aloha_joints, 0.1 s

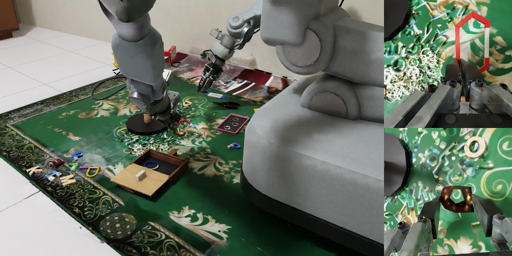R joints -41 40 -30 90 100 -24 25, 438 -191 103, 36 31 -88, -7 -93 -36, 40. L joints 18 -30 74 -92 -32 0 13, 316 151 103, 18 -59 -79, -97 -22 -6, 4. Camera -365 993 696, 51 -71 -48, -81 -58 -1
[0.310, -0.516, 1.298, -1.609, -0.563, -0.005, 0.232, 0.04, -0.718, 0.690, -0.527, 1.568, 1.739, -0.415, 0.440, 0.39]

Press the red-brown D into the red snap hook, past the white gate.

[0.370, -0.569, 1.253, -1.571, -0.596, -0.084, 0.195, 0.00, -0.739, 0.657, -0.555, 1.608, 1.699, -0.419, 0.342, 0.00]
